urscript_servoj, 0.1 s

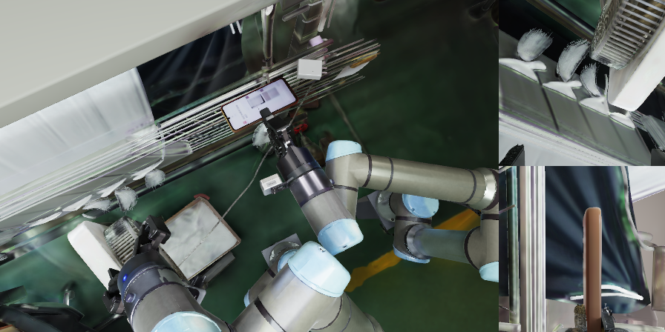R joints 144 -90 88 -156 -143 109, 401 178 1015, 97 0 -23, 23 0 97, 12. L joints 110 -110 60 -78 -81 -12, 269 536 1096, 50 35 -79, -58 81 -1, 88. Camera 211 318 1667, 16 -8 -98, -45 -89 0
servoj([2.5217, -1.5712, 1.5349, -2.7235, -2.4899, 1.8960]) # right
rq_move(221) # right
servoj([1.9204, -1.9187, 1.0502, -1.3599, -1.4139, -0.2080]) # left
rq_move(0) # left

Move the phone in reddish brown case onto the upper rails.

servoj([2.5648, -1.4159, 1.4455, -2.7926, -2.5350, 1.9037]) # right
rq_move(254) # right
